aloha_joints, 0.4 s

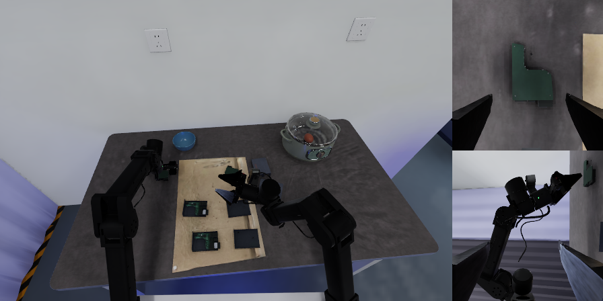R joints 28 119 56 76 -44 101, 391 33 171, 31 94 15, -4 17 -98, 85. L joints -2 126 110 -44 -11 -6, 545 303 60, 43 15 -89, 11 -99 -11, 87. Camera -43 28 837, 67 -3 -74, -6 -100 -1
[-0.036, 2.203, 1.912, -0.769, -0.184, -0.098, 0.96, 0.492, 2.070, 0.974, 1.327, -0.768, 1.768, 0.93]

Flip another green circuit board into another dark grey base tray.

[-0.037, 2.212, 1.914, -0.753, -0.174, -0.101, 0.96, 0.492, 2.070, 0.974, 1.327, -0.768, 1.765, 0.94]
